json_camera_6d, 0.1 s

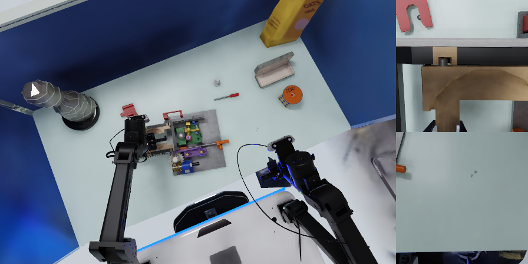R 253 83 769, -17 -31 94, 93 -36 5, 35. L -195 35 890, -1 -10 100, 98 -18 -1, 17. Camera 968, 0 -15 -99
{"right": {"position": [0.253, 0.083, 0.769], "rotation": [-0.321, -0.881, -0.347, 0.931, -0.361, 0.054], "gripper": 0.035}, "left": {"position": [-0.195, 0.035, 0.890], "rotation": [-0.181, -0.979, -0.096, 0.984, -0.181, -0.008], "gripper": 0.017}}

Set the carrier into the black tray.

{"right": {"position": [0.253, 0.083, 0.769], "rotation": [-0.323, -0.880, -0.347, 0.930, -0.362, 0.055], "gripper": 0.035}, "left": {"position": [-0.195, 0.036, 0.892], "rotation": [-0.173, -0.980, -0.097, 0.985, -0.173, -0.008], "gripper": 0.000}}
